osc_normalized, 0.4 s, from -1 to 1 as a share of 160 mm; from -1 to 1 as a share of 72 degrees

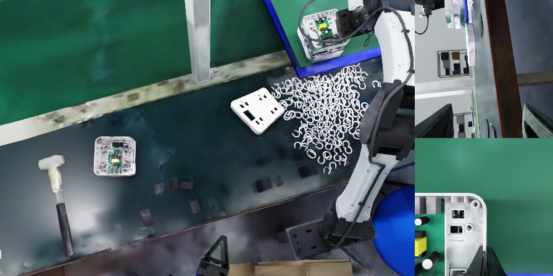R 484 -489 100, 41 0 -91, -1 -100 0, 2. L 47 -43 22, 80 -58 -17, -13 10 -99, 56. Camera 56 -10 1047, 24 -7 -97, -27 -96 0

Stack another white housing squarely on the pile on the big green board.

[-0.004, 0.001, -0.025, 0.000, 0.000, 0.000, 1.00, 0.000, 0.001, -0.002, 0.003, -0.001, 0.000, -0.15]
